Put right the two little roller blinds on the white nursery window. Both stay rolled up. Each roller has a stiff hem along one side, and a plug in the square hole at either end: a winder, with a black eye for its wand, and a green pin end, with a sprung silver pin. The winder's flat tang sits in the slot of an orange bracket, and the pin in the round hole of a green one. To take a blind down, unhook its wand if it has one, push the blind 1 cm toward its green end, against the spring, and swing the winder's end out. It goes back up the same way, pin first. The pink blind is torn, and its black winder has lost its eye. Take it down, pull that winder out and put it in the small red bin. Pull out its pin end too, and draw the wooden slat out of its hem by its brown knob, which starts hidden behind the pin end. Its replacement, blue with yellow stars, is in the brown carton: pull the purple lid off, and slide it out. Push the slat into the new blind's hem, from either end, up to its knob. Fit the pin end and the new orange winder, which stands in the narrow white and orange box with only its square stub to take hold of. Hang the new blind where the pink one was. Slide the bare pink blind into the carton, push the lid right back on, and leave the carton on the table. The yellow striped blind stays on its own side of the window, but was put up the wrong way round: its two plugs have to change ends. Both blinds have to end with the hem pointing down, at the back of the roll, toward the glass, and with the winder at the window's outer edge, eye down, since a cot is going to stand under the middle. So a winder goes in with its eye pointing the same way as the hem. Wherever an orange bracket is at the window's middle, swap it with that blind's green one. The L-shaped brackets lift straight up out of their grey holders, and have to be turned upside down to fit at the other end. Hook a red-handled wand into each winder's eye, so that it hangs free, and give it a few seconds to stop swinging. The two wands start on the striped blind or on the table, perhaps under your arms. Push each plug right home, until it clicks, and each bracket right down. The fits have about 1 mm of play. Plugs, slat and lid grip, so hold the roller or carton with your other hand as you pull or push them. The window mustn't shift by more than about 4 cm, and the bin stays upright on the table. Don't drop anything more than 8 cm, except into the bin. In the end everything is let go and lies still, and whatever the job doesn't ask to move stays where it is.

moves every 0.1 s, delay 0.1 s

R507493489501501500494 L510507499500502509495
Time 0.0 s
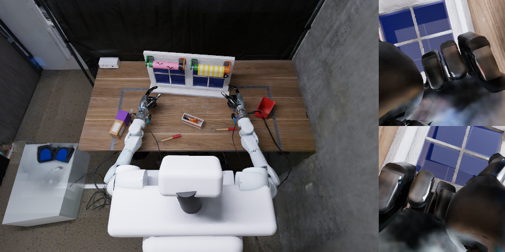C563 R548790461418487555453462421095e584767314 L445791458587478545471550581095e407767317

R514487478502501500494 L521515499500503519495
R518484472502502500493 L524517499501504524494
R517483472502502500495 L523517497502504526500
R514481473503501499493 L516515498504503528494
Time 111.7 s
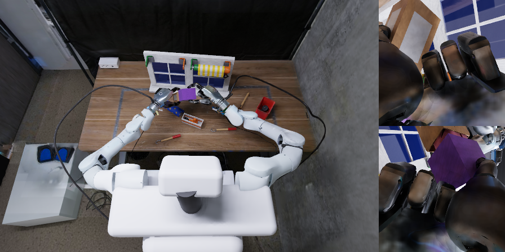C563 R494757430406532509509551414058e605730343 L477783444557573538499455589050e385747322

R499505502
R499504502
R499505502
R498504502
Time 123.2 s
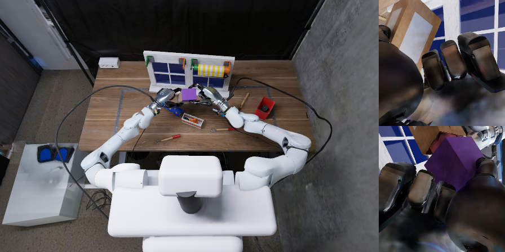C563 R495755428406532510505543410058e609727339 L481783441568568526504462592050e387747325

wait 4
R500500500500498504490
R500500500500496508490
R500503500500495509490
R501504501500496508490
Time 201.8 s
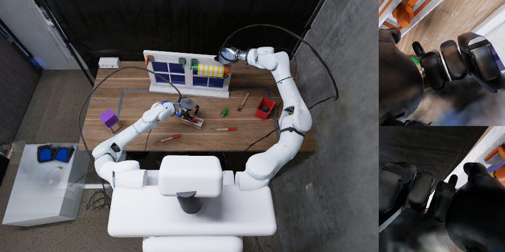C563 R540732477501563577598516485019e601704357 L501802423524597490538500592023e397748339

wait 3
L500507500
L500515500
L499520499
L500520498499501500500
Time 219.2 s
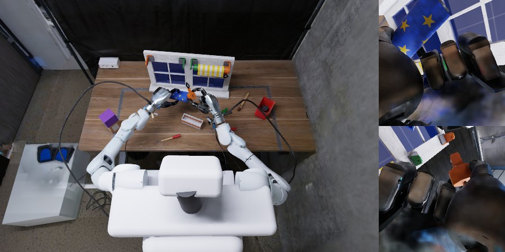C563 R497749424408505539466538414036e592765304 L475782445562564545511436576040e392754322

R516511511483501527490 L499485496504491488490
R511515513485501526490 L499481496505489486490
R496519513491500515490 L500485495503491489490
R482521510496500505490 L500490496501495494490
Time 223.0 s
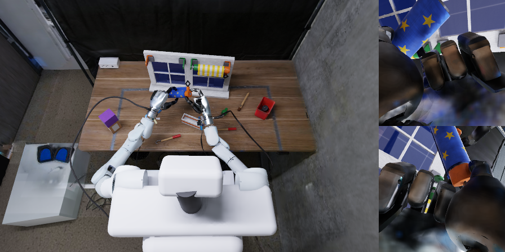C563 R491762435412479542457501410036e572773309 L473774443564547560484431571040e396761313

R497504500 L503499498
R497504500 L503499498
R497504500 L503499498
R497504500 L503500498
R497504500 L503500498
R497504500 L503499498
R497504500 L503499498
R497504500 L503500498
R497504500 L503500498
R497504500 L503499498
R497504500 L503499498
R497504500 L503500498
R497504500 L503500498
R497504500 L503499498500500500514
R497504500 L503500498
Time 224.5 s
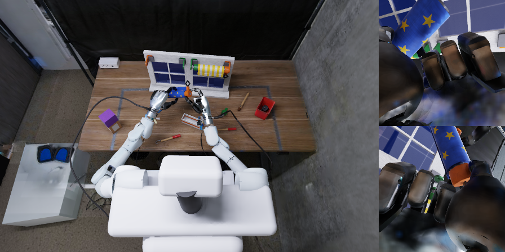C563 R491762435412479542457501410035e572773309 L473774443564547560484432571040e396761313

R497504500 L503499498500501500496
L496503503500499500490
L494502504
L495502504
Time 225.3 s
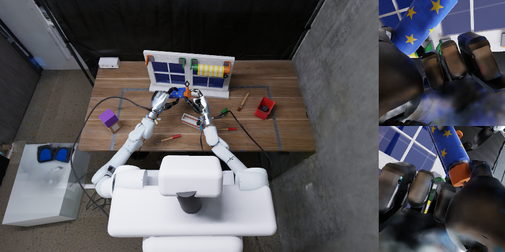C563 R490763435412480542457501410035e571773309 L474774443565547560484431571043e396761313

L492494492500501500506
L488487482
L485483478
L485484478
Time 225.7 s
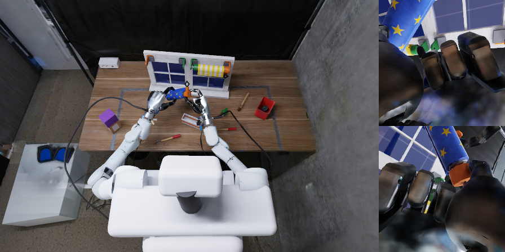C563 R490763435412480542457501410035e572773309 L469771440564547560484431571051e392758309

R505488498506498496490 L479490480495499494500
R509477496512496492490 L474494482490497488500
R513472498513496491490 L479505487484496482500
R511473498512497492490 L485512492480495478500
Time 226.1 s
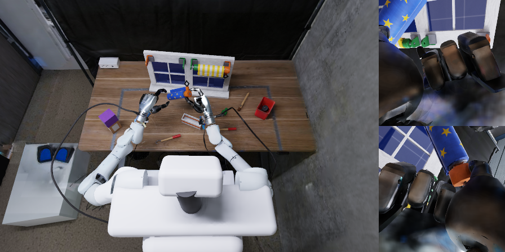C563 R491759433409482536461512409035e576772311 L458768434568545558473442577051e387755300

R508478496510497492490 L493519493479496477500
R507481495509497492490 L497520492480497476500
R507483495508497493490 L501522491480497476500
R506484496508497494490 L504524490479498476500
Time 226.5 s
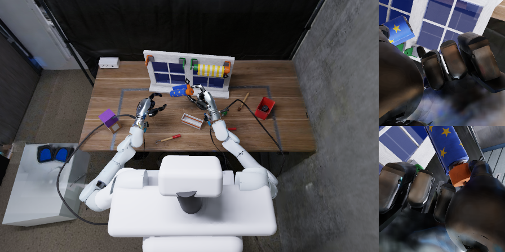C563 R494751430405489530468529410035e582768313 L454776432579537550454482587051e389757293

R505486496508498493490 L509523489479499475500
R505487496507498493490 L512522488480499475500
R505488495507497493490 L517521485481500475500
R505488495507497494490 L519520484481500474500
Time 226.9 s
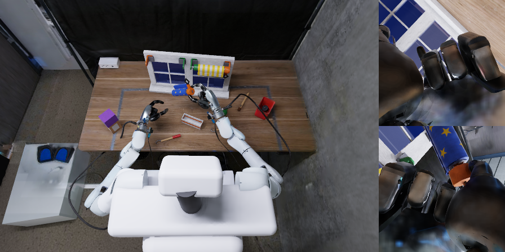C563 R495747428403495525475539411035e587766315 L455786429587523544452522585051e394761288

R505489496507498494490 L521516484481500474500
R504490495507498493490 L523514483482501474500
R504491495507498493490 L525509483483501473500
R504491495506498493490 L526507483483501473500
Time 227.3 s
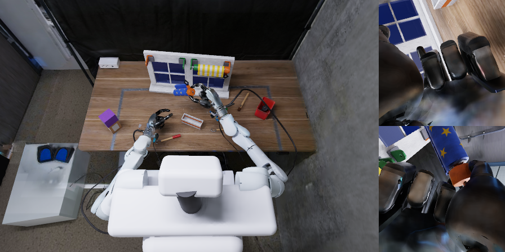C563 R496744425402503521484550415035e592762316 L464795421592497540471565570051e401765283

R504492495506498493490 L528501483484501473500e512505492
R505492495506498493490 L527498484485501472500e512505493
R505493495506498493490 L529495484485501472500
R504493495507498493490 L528493485485501472500
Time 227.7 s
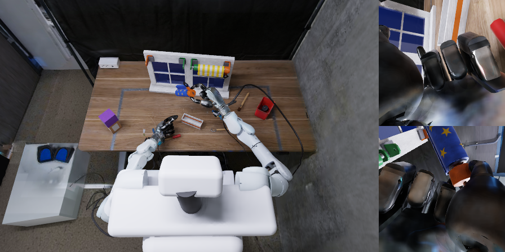C563 R496742422402511518491557418035e595759317 L474796416587474542499584554051e406767280

R504494495507497493490 L525487488486501472500
R505495495506497492490 L523484490487501471500
R506496496506498492490 L521481492487500471500
R505496496506498492490 L518481493487500471500
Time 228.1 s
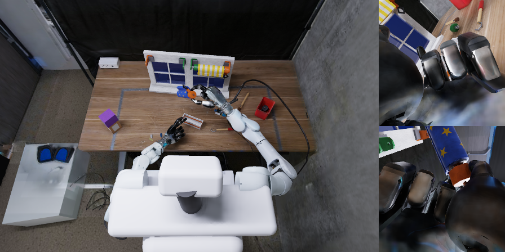C563 R497741419403521514503565424035e600755319 L486791410568447551542585531051e415771277

R505496495506498491490 L515478496487499471500
R506497495507498491490 L512478499487499471500
R507498494507498490490 L510475502488499471500
R507499494507498489490 L508475504488498471500
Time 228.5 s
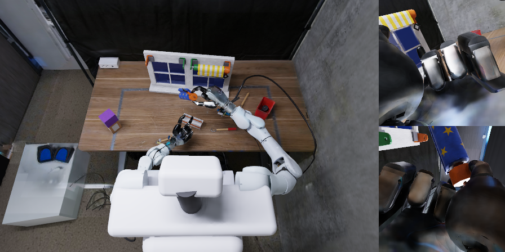C563 R498741416406531513513569429035e603751320 L492782408545435561572567518051e423772275

R510500493509497487490 L506472509488498472500
R511502492510496485490 L506471513489499473500
R510501496507498488490 L506474517494500485500
R506498499504499493490 L507480519498500495500
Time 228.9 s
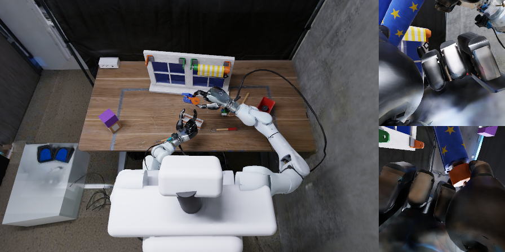C563 R502744412414549513532572439035e609744320 L494769412515434574594532510051e434774275

R503498500502500498490 L503487512
R502497502 L502493504
R502497502
R502498502
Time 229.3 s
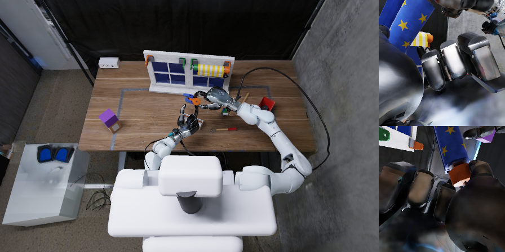C563 R503744411416552514536573441035e610742320 L495765416513435575595530510051e436775278

R502498502
R502498502
R501499501
hold
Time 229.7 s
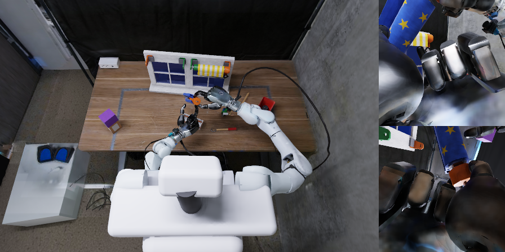C563 R503744411416552514535573441035e610742320 L495765416512435575595530510051e437775278

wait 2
L504493507494502499500
L507486515489503497500
L505482514494501498500
L502488510
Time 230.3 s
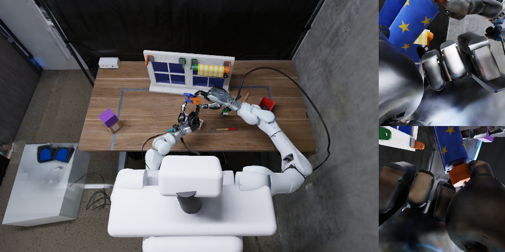C563 R503743412416552514535573441035e610742320 L497762420513442580596528505051e438775280

L501495507
L501495505
L500499503500500500487
L499502503500500500487
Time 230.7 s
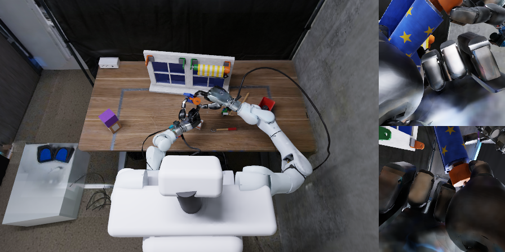C563 R503743412416552514535573441035e610742320 L497759422513442581596529505048e440776283

L499503502500500500470
L499503501500500500476
L499502500500500500477
L499502500500500500477
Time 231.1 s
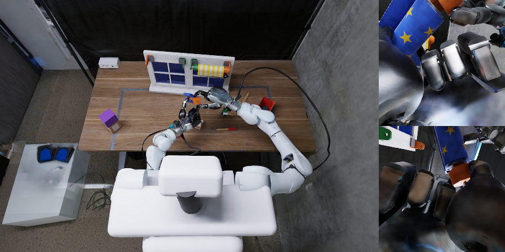C563 R503743412416552514535573441035e610742320 L498759423513442581596528505040e440776284

L499502500500500500477
L499502500
L499502500
L499502501
L499502501
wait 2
R500500500500500500514
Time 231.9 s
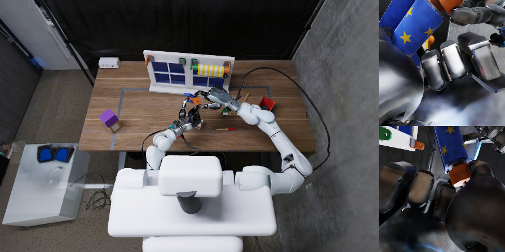C563 R503744412416552514535573441035e610742320 L497760423513442580596528505040e439776284

R500500500500500500505
hold
L501497499
L502496499
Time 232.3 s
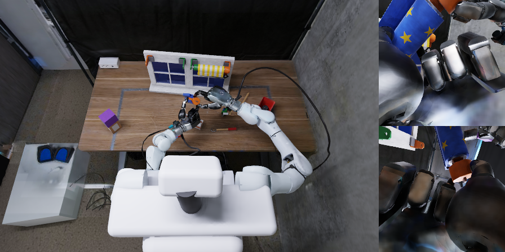C563 R503743412416552514535573441039e610742320 L497761423513443581596528505040e439776284

L502496499
L501497499
R501502502500500499518 L501498499
R502503503500500499518
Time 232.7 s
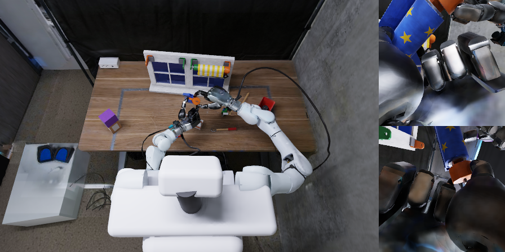C563 R503743412416552514535573441042e611742320 L497760423513442581596528505040e439776284

R502500502494501497509
R501498501487503495500
R499495499492502497483
R497496497498500499483
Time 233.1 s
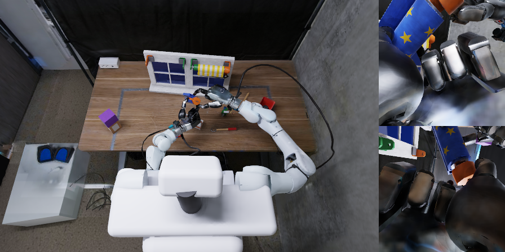C563 R504743413418557511536565433049e612739320 L497760423513442581596528505040e439776284

R499499498500500500469
R500500500500500500476
R500501500500500500480
R500501500500500500480
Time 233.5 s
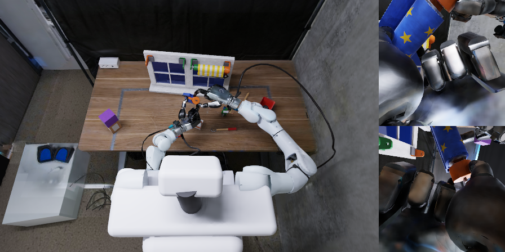C563 R503742412418557510537565433036e613738319 L497760423513442581596528505040e439776284

R500501500500501500480
R500503502
R499505504
R498507505
R498508506
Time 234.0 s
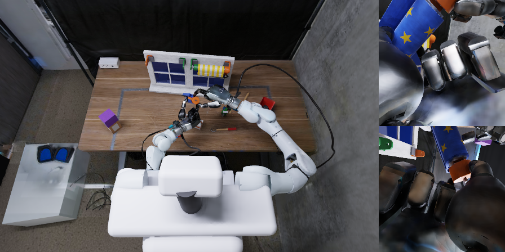C563 R503742412418557510537565433036e613739320 L497760423513442581596528505040e439776284

R499509507 L502499499
R499510507 L504498498
R500508506 L505496497
R501506505 L506495497
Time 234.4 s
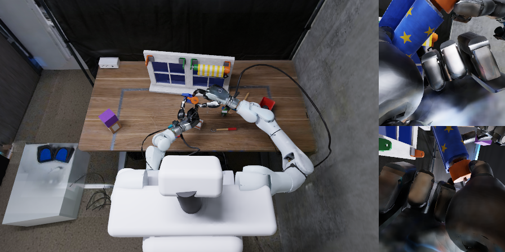C563 R502744413418556510536565434036e611740321 L495762424512443582596528506040e439776284

R502506504499501499514 L506495497
R502506504499501499505 L506494497
R502506504 L506494497
R500502502 L501498500
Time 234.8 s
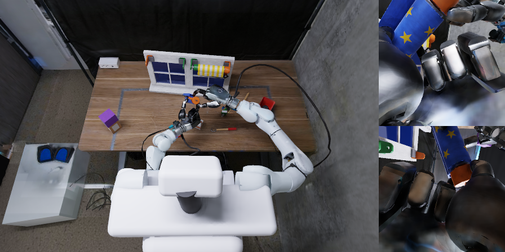C563 R502745414418557510537565433039e611741321 L497760423513442581596528505040e439776284

hold
hold
hold
R501501501500500500518
R502502502500500500518
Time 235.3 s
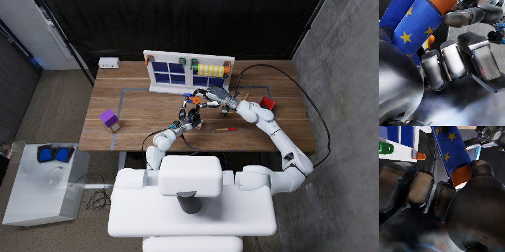C563 R502746415418557510536564433042e611741321 L497760423513442581596528505040e439776284

R502502501500500500508
hold
hold
hold
